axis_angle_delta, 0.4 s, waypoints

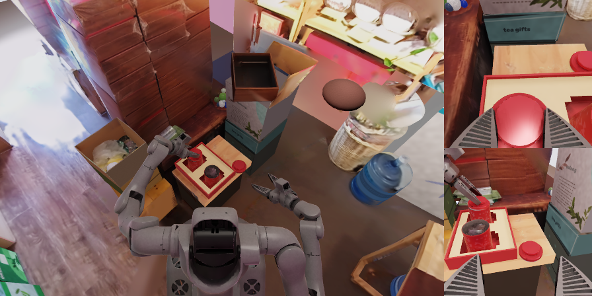R 382 -236 253, 73 47 -50, 53 -85 0, 100. L 626 137 157, 41 -43 -80, -73 -68 -1, 64. Camera -191 -8 1383, 57 -2 -82, -1 -100 1

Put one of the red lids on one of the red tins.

right position: 0.0 0.0 0.0; gripper: 10.1
left position: -0.1 0.0 -0.2; rotation: 0.50 0.77 -0.39 0.7; gripper: 7.9
